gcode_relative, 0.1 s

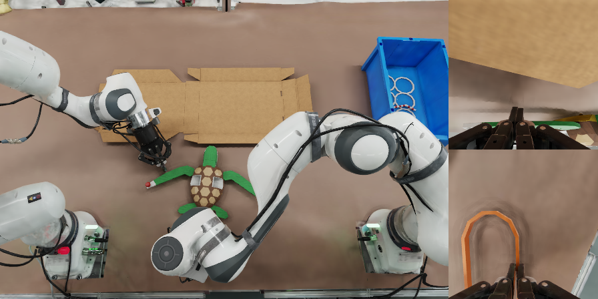R -94 138 33, -3 -1 -100, -93 -37 3, 4. L 220 239 23, -68 -36 -64, 47 -88 1, 0. Camera -96 21 1036, 36 0 -93, -1 -100 0

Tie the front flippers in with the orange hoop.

T1 G91 G1 X5.1 Y-7.4 Z9.6 A0.4 B0.0 C-0.1 S0.0
T2 G91 G1 X1.0 Y-0.4 Z1.0 A-0.2 B0.0 C0.0 S0.0
